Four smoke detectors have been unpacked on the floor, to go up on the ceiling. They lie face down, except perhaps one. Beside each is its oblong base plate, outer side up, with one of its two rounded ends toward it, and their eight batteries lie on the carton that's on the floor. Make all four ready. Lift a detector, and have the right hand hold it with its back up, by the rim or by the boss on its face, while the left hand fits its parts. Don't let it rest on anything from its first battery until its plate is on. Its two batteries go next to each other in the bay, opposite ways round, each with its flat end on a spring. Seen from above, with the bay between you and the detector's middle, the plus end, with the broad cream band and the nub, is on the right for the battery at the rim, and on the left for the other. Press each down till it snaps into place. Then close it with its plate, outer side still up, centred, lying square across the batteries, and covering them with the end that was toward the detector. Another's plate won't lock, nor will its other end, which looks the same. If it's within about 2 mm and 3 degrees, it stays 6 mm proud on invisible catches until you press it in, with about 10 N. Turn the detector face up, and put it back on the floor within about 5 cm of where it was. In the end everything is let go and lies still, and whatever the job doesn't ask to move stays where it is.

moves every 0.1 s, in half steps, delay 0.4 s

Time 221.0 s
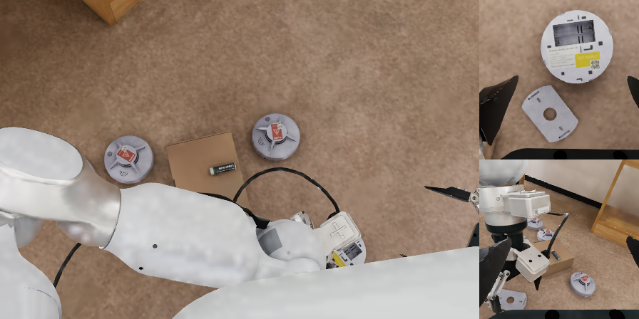C573 R558712294411517541536475590098e640639200 L539776293528595515547500412098e440659290

R510494499e468532469 L507516495
R511490508 L505516495
R511492508 L505516495
R512494504e473528478 L505516495
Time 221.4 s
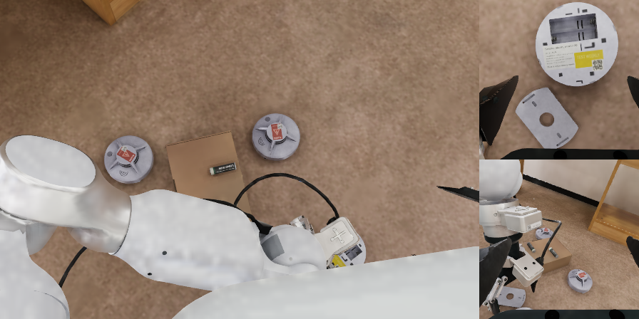C573 R561710294411518542538475589098e637640194 L539781292528595515547500412098e442662289

R508498501e473530480 L505510495
R506496511 L505506497e501510492
R503498505 L505502497e499510494
hold
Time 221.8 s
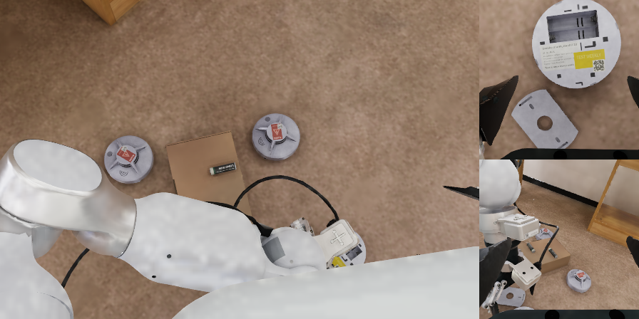C573 R563709293411518542537475589098e633644190 L540784292528595515547500412098e443664288

hold
hold
hold
hold
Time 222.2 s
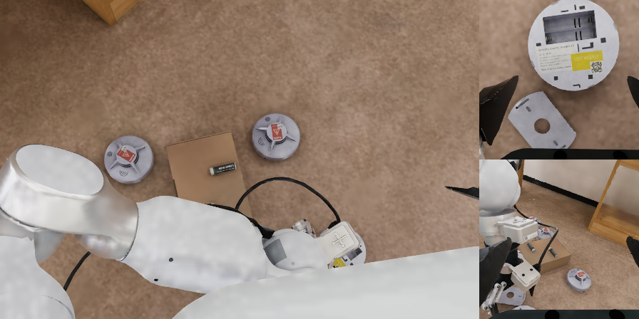C573 R563708294411518543538475589098e630647188 L540785292528595515547500412098e444665287

hold
L499520504500516502500
L499540506500530502500
L496548516502518502500
L498546514
L515530506e513530480
L529514510e515528482
L536502515
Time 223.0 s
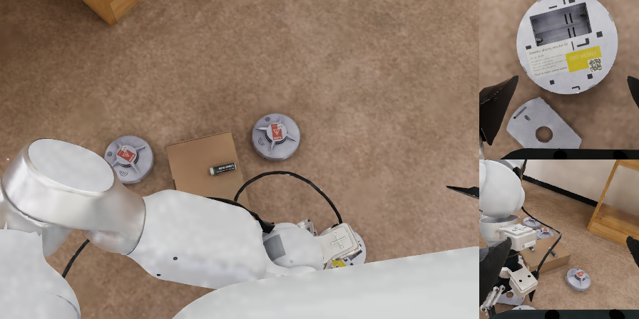C573 R564708294411518543538475589098e630647188 L541790292529595511536500407098e446664288

L532498517
L521498509
L514500504
L506500501500500500460
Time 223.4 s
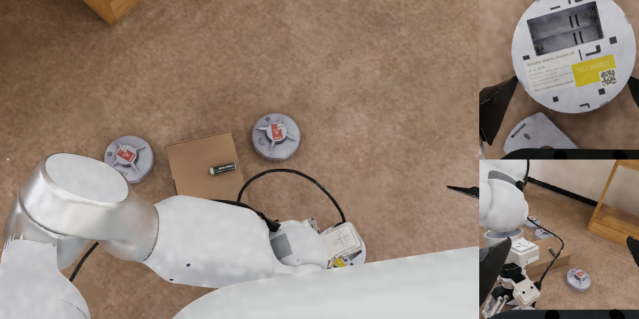C573 R564708294411518543538475589098e630647188 L543795293529595511535500406098e449668286

L504498501500500500460e495510491
L502498500498500500460e493508491
L502500500498500500460
L499452504500500500460
